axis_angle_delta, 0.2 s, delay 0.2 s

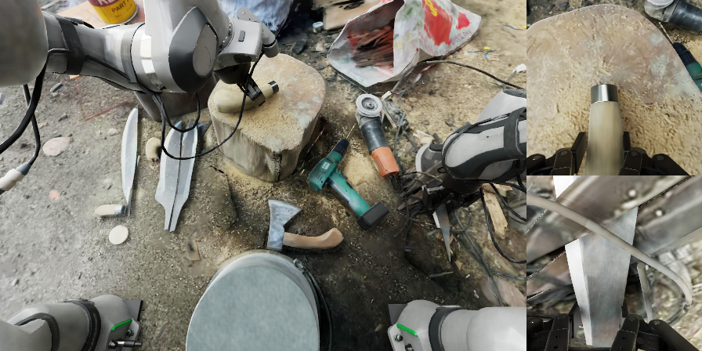R 293 -482 21, -34 -2 -94, -1 -100 3, 44. L 531 28 211, 21 -34 -92, -84 -55 1, 43. Camera 70 -1 711, 43 1 -90, 2 -100 0

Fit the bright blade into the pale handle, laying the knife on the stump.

right position: -6.0 0.1 5.6; rotation: 0.14 0.97 0.19 11.3; gripper: 0.4
left position: -1.5 4.7 1.8; rotation: -0.11 -0.12 -0.99 8.8; gripper: 0.3
